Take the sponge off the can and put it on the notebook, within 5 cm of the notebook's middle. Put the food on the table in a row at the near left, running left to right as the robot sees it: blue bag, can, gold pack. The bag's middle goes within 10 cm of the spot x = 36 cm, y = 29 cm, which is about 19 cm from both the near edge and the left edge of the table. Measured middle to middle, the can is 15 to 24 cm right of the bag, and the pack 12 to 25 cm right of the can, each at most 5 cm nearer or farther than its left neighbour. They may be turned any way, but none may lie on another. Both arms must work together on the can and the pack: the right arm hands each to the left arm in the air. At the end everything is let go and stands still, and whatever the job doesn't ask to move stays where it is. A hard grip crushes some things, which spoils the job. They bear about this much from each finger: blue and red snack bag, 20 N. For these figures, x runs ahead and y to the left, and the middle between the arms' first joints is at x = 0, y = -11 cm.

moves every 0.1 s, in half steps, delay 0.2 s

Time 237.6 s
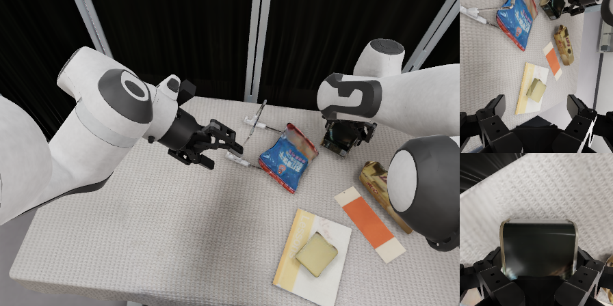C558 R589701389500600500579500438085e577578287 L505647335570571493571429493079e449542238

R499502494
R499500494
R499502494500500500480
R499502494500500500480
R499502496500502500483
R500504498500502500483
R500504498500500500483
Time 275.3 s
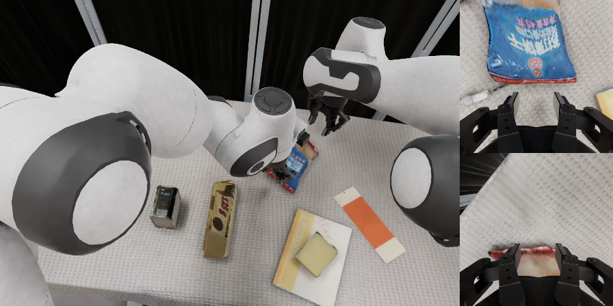C558 R571695393490599491559499420045e580583289 L534695354511599509570499429044e464561285

L495496495
hold
hold
hold
hold
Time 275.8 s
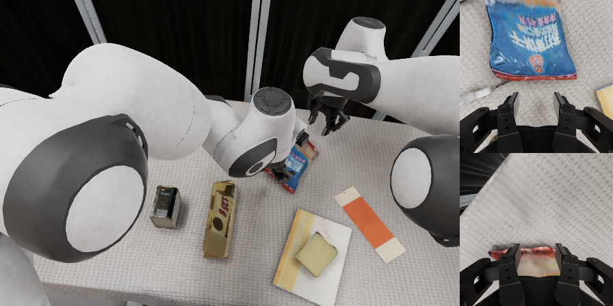C558 R571695393490599491559499420045e580583289 L533694353510599510570500429044e464560283

L502502502
L502502502
L502502502
L502502502
L504502501
L504502501
L504502501
L504502501
R498510500 L502512502
R496518501 L500520502
R496532501 L501536504
R494540503 L501546504
R495542505 L502550502
R497540506 L504548501
R497534506 L506542503
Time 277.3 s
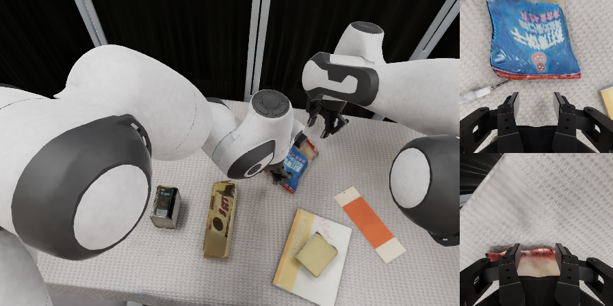C558 R571699392489599491559499419045e581584290 L532697353509599510570500429044e464561284

R497528508 L509536505
R499520508 L509528507
R499518510 L509526509
R499518510 L509526509
R499518510 L509526511
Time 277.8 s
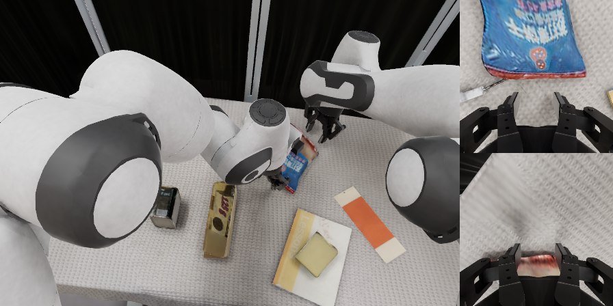C558 R571703392489599491559499419045e581587291 L532702352510599509570500429044e466564287

R499518510 L509526511
R499516510 L509522511
R499512510 L509520511
R500510512 L512516513
R500508512 L512514513
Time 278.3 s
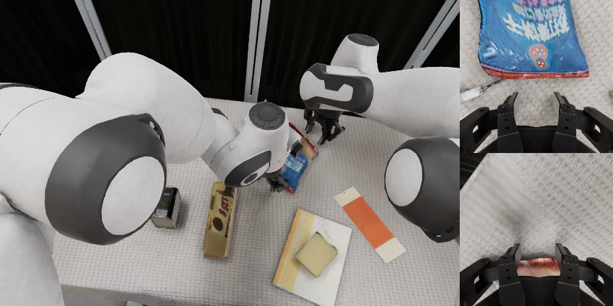C558 R571705392489599491559499419045e581588292 L532704352510599509570500429044e466565288

R500506512 L512512513
R500504512 L509514511
R499502510 L509512509
R501502506 L507510507
L504506503
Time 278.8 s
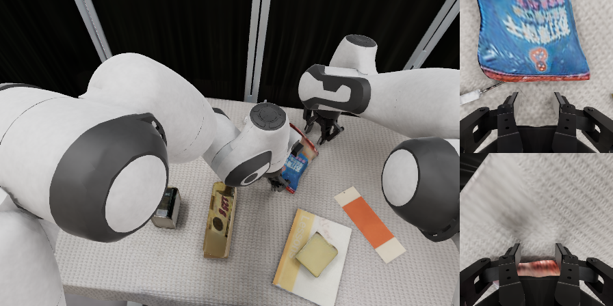C558 R570706393489599491559499419045e580589292 L532705353510599510570500429044e467566289

hold
R503498496
R501498496 L498496500
R501496496 L498496498
R501496496 L498496498
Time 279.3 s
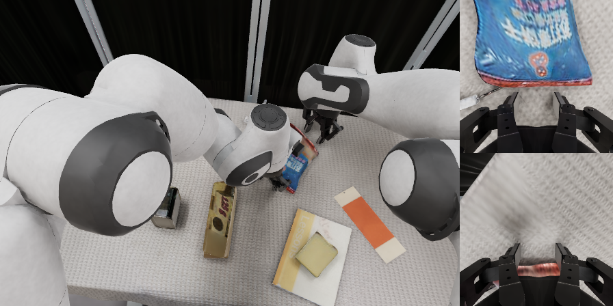C558 R570706394489599491559499419045e580590293 L533707354510599509570500429044e467567290

R499498496 L498496498
L498496498
L498496498
L498496498
L498496498
L498496498
L498496498
L498496498
L498496498
L498496498
L498496498
L498496498
L498498498
L498498496
L498500496
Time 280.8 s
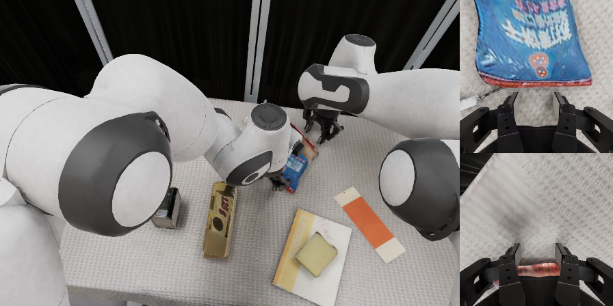C558 R571706394490599491559499420045e580589293 L533706354510599510570500429044e467567290

R498496496 L496500497
R497494494 L496500497
R488496487 L496500497
R483496480 L498500496
R477498477
R475500475
R475500475
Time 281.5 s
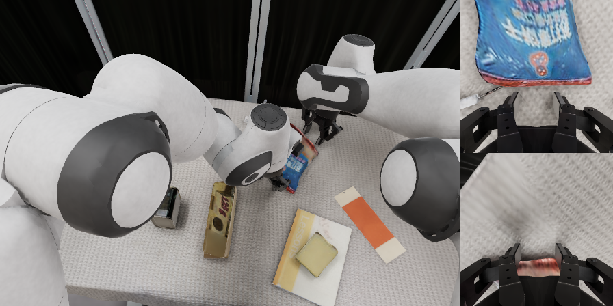C558 R568706391489599490560498420045e580588292 L533706353510599510570500429044e467567289

R473502475
R472502471 L501498504
R470504470 L503498508
R476506471 L503498510
R478506473 L505496511
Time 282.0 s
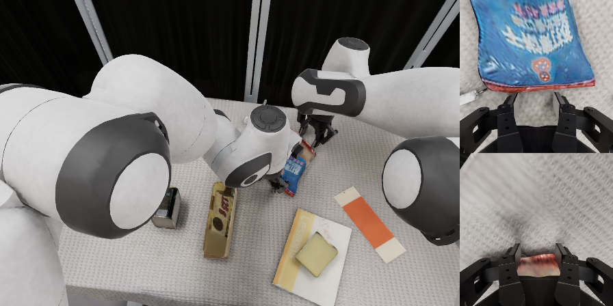C558 R565705389490599492559500419045e579585290 L532707352509599509570500429044e467566289

R483502474 L506490513
R483498474 L506482513
R485484476 L508464513
R485472476 L508446513
R488452471 L511426511
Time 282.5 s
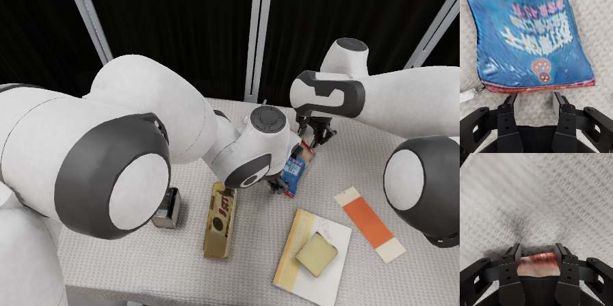C558 R564704389490599493559500419045e578582289 L532706352509599509570500428044e466565288

R490440467494500501500 L513412506
R491442463492500501500 L514418502499498494500
R493450461492500501500 L512428500499498494500
R491472463492500503500 L508452503497500494500
R489492465492500503500 L507472507497500494500
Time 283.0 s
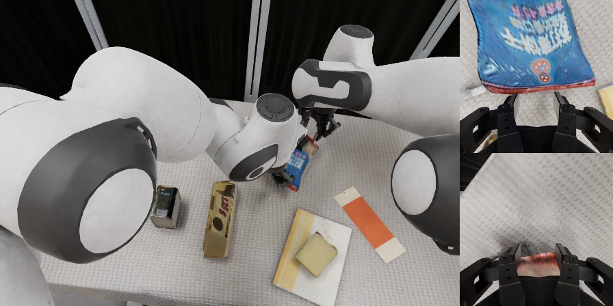C558 R565693389491599494559500419045e578578286 L533694351508599510571502429044e465560283

R490506469492500503500 L507486509497500494500
R488512471492500503500 L507494511497500492500
R489512473493500505500 L510494513497500492500
R489510475493500505500 L510494515497500492500
R489508475493500505500 L512492515497500492500
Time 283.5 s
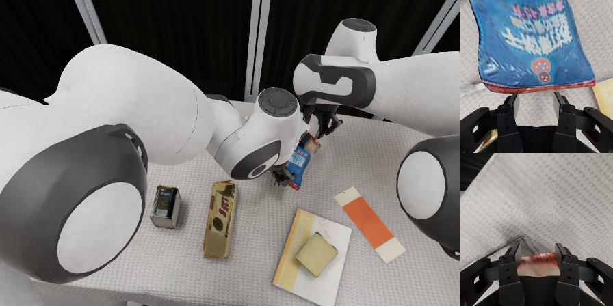C558 R565691388492599493559500419045e578575285 L533692350507599510571502429044e464558280

R489508477493500505500 L512492515497500492500
R489508477493500505500 L514492514499500492500
R489508477493500505500 L514492514499500492500
R488504467495504505500 L509488509499504492500
R487500457495508505500 L504484503499508492500
R483490434495516505500 L493476489497516492500
R481482414495524505500 L483466478499524492500
R478472394497530506500 L474458469499530492500
R475466382497534506500 L467452462501532494500
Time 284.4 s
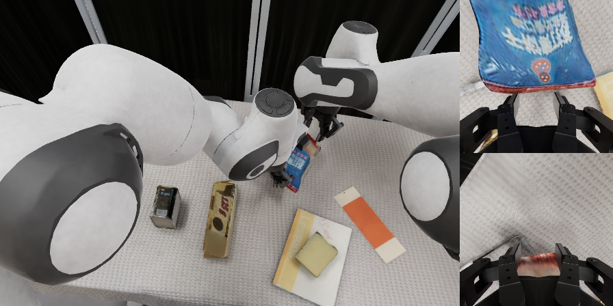C558 R565690383492599492554498416045e577572282 L531691348508599508566501425044e463556278

R477466380497534506500 L469452462501532494500
R472466379497534506500 L469452462501532494500
R470466379499536506500 L471452461501532494500
R468468379499536506500 L469450464501534494500
R472478405499528506500 L481460476503524494500
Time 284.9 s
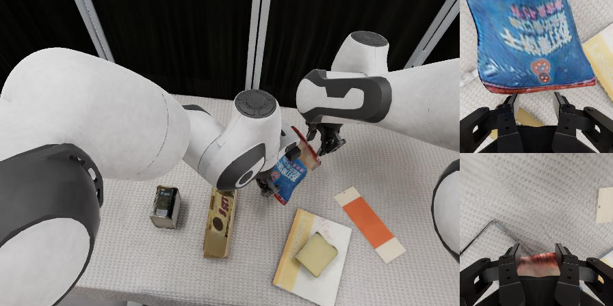C558 R563684367491599494536498407045e576560270 L523685339510599505549499413044e458550269

R458478411499526506500 L473460481503524494500
R443476415501528508500 L465460480503526494500
R436478422501528508500 L465460482501526494500
R418478426501526506500 L448462486503526496500
R407478431501526506500 L438462492504524498500
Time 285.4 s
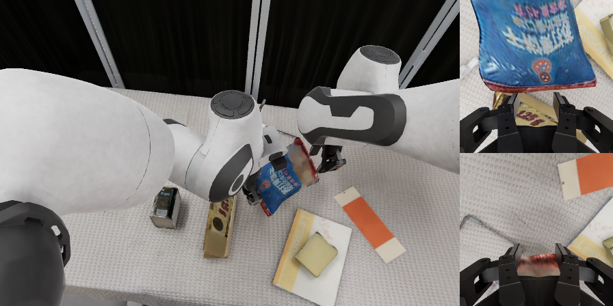C558 R560680352489599496519498402045e573552258 L515681333512599502533498406044e458546257

R408482445501522506500 L445466495503520496500
R400484456501518506500 L440468502503518496500
R393486467501516508500 L436472506503516496500
R390488474501516508500 L435474510503514494500
R382490479501516508500 L431478511501514494500
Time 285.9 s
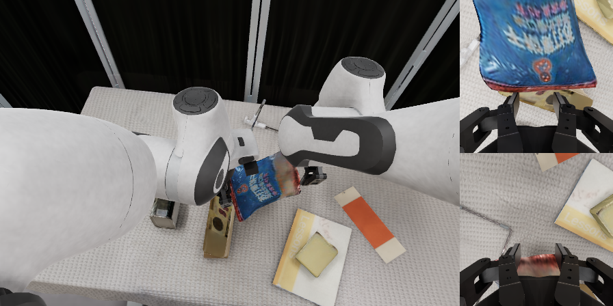C558 R547676344490599497506497400045e570548249 L500677331511599501520499402044e459543245

R380492479501514508500 L429480509501514494500
R383492481501514508500 L433482509501512494500
R381494483501512508500 L432484507501512492500
R379494485501512508500 L434484506501510492500
R382494489501510506500 L436486504501510492500
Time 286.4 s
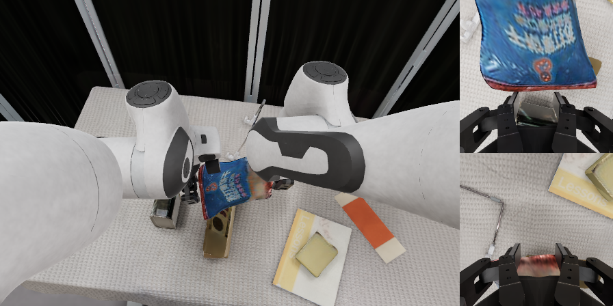C558 R530675340489599498498498400045e566547248 L481675332511599500513499401044e458542240

R378496493501508506500 L436488504501510494500
R377498498503508506500 L436490504501508494500
R377500504503506506500 L438492504501508494500
R374506506501506506500 L434494502499508494500
R368510509501506506500 L432496503499510494500
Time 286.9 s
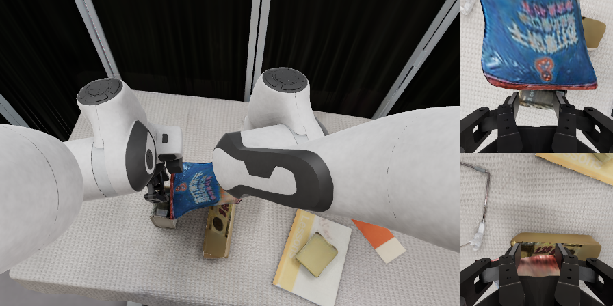C558 R514673336489599499492498400045e562547247 L464675333512599500509499400044e456542238

R368512511501504506500 L432496503499510496500
R367514513499504506500 L430498503499510496500
R364514511499504508500 L428498503498510498500
R367512513499506508500 L430500503498510498500
R364512511499506506500 L428502503498510496500
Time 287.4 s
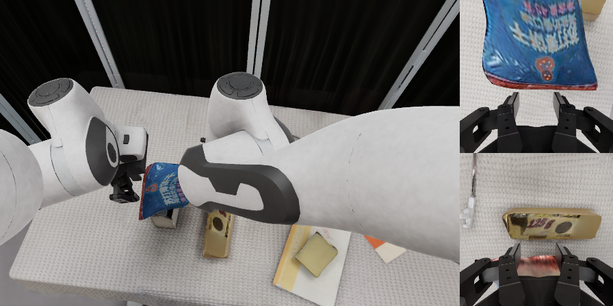C558 R497674334489599500489499401045e558549250 L447674332513599501506500400044e454542238

R364510511499506506500 L426504505498512496500
R366510511499504506500 L426504507496512497500
R366510509499504506500 L425506512496512497500
R366510509499506506500 L423508516495512495500
R370510508499506504500 L426514518495512495500
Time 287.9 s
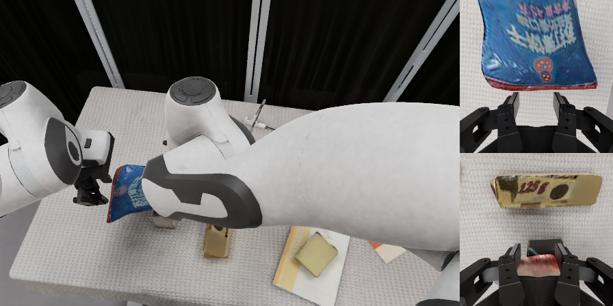C558 R479674333489599501485499401045e553553255 L429674330511599502503501400044e451542239

R370512508499506504500 L424518520493512493500
R368512509499506504500 L422522520493512493500
R370512510499506504500 L426524522493510493500
R370520510499506504500 L424532522493510493500
R370528510499504504500 L424542520493510493500
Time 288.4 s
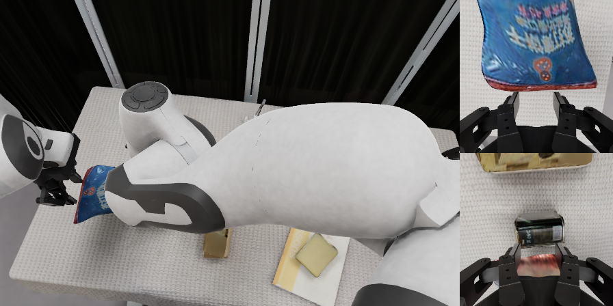C558 R461675331489599502482499402045e546558260 L412673330511599502499502400044e446542242

R389530512499504506500 L442542519493510493500
R395548513499504506500 L450560518493510493500
R401562515499504506500 L454576520493510493500
R417554517 L471570522495510495500
R424568518 L478586521495508495500
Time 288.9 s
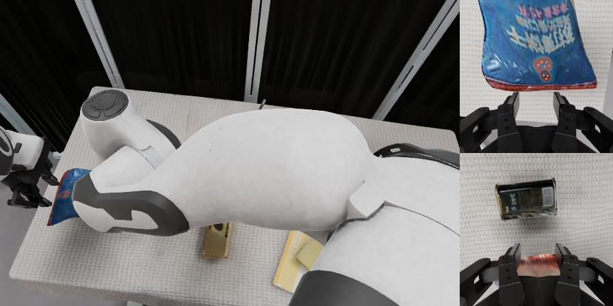C558 R447680329489599501479499402045e538564264 L398677330512599500497501400044e439544249

R432578519501502506500 L484598520497508494500
R438572518503502506500 L490592519498506496500
R442572518503502508500 L494592519497506494500
R446566517503500508500 L498586518497506494500
R448558517503500508500 L500578518497506494500
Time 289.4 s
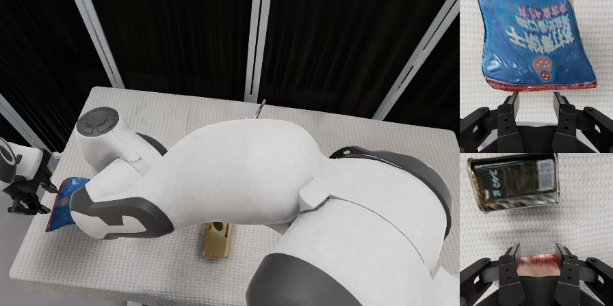C558 R443692329490599500478497402045e532572269 L393689330512599499495500400044e432547258

R450548518505500507500 L503570520497504494500
R452540518505502507500 L505562520499504494500
R454534518505502507500 L506556517499504494500
R454528516505502507500 L508550517499504494500
R456526516505500507500 L508548517499504494500
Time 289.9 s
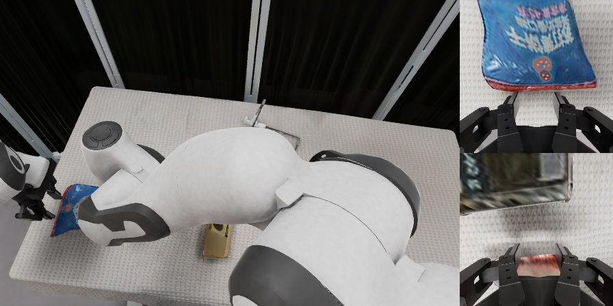C558 R441701329490599499479497402045e530577271 L392698330512599499495499400044e428550265

R456524516503500508500 L508546517499504494500
R456524516503502508500 L510546517499504494500
R458526517503502508500 L510546517499504494500
R458520517505500507500 L510542517499504494500
R458516515505500507500 L512536517499504494500
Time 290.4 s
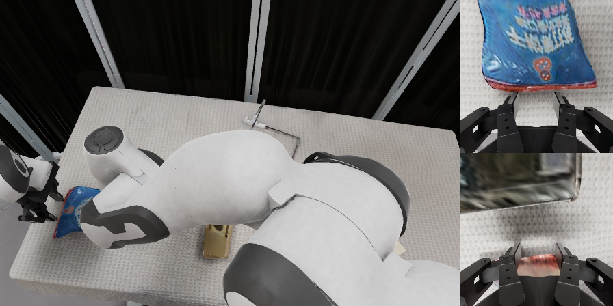C558 R441704329490599499478497402045e528579272 L392701330511599498495499400044e426552267

R458512515505500507500 L512532517499504494500
R458508515505500507500 L512528515501504494500
R460508515505500507500 L512528515501504494500
R461506513503500506500 L514528514499504494500
R465504512503502506500 L516528514499504494500
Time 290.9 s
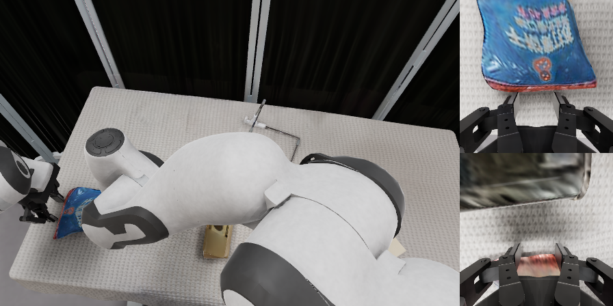C558 R440706330489599500479497402045e528580272 L391702330511599499495499400044e425553268

R467502512503502506500 L518528516499504494500
R469502510503502506500 L518528516499504494500
R469500510503500506500 L518528516499504494500
R469500508503500506500 L518528516499504494500
R479500507503500506500 L504520512499504494500
R488498504 L489512507499504494500
R498498502 L474504503499504492500
R510498499 L462498501499504492500
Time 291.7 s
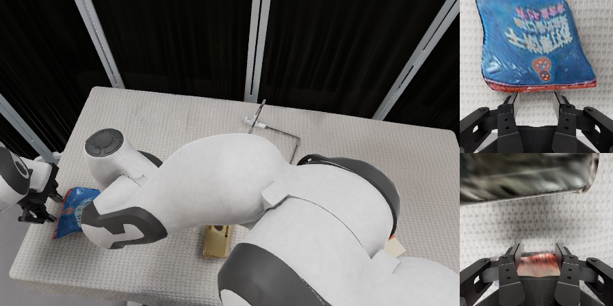C558 R439706330488599500478498402045e527581273 L390702330511599499495499400044e425553268

R514486496 L466488500499504492500
R518474498 L474480503499504494500
R518442498 L484454504499504494500
R518416500 L490430503499504494500
R520394497 L494404503499504496500
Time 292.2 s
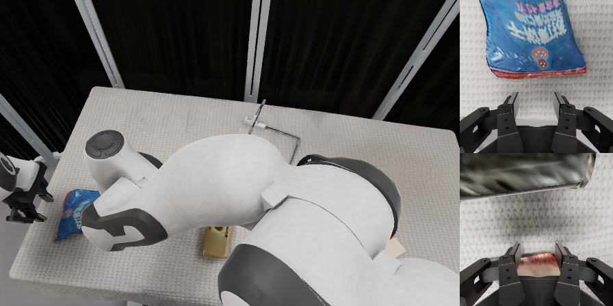C558 R438704331487599502479499402045e528579271 L385699330512599499495499400044e425552265

R521382493 L494388501
R523382491 L496384497
R523388491494502501500 L497388494
R523414489494502501500 L499414494
R523438489494502501500 L499438494
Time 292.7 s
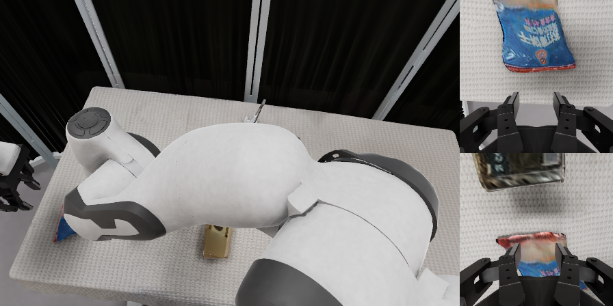C558 R438684331487599504479501402045e532571267 L384680331513599500494500400044e431547257

R521468489492500501500 L499470496
R519488490492500501500 L500492498
R517500492492500501500 L498504498
R517502494492500503500 L498506498496502499500
R515500494492500503500 L498506498
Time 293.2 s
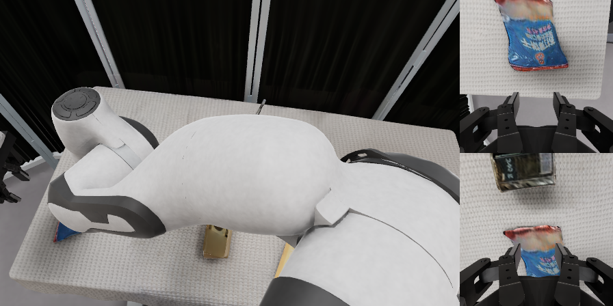C558 R439676331487599504478502402045e534567264 L384672331513599500494501400044e436544251

R515498494492500503500 L498506498
R514498496 L496506501
R510496497 L496506502
R506496497 L495506505
R501496496 L495506505
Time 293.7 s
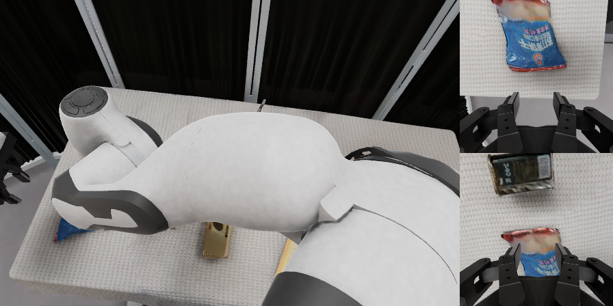C558 R440677331486599501478498402045e535566264 L384672330513599499493500400044e436544251

R499498496 L495506505
L497506504
L499504504
L501502504
L502500502
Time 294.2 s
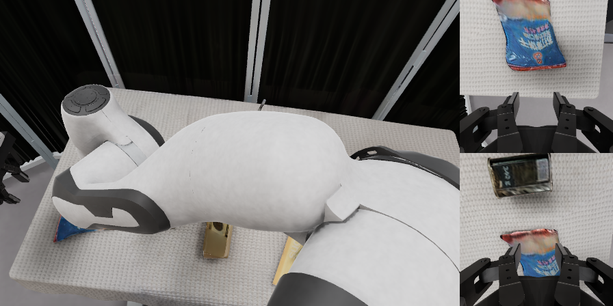C558 R441676330486599501478498402045e536566264 L383672330514599498493499400044e435545251

hold
hold
hold
hold
hold
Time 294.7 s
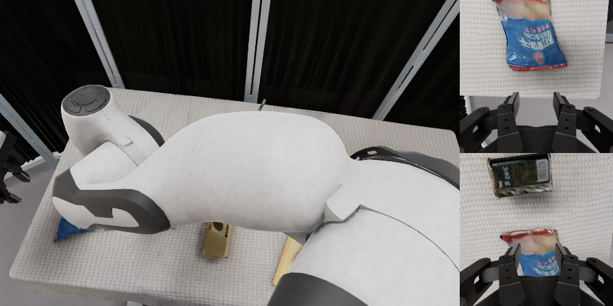C558 R441676330486599501478498402045e536566264 L384673331514599498493499400044e434545252

hold
hold
hold
hold
hold
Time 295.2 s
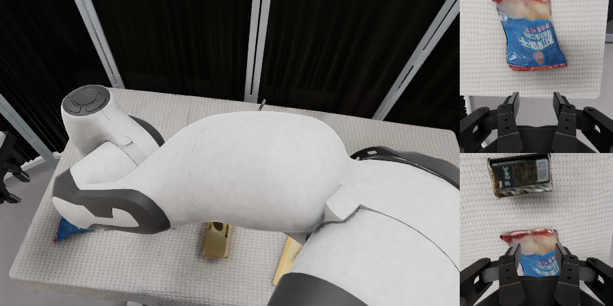C558 R441676330486599501478498402045e536566264 L384673331514599498493499400044e434545252

hold
hold
hold
hold
hold
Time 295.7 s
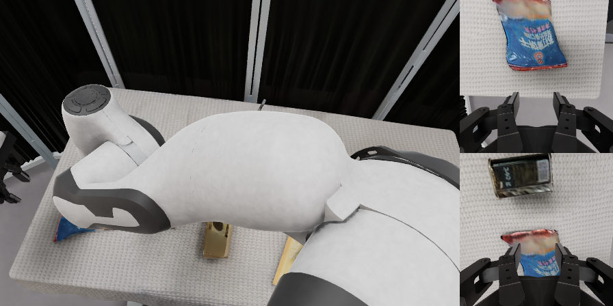C558 R441676330486599501478498402045e536566264 L384673331514599498493499400044e434545252

done
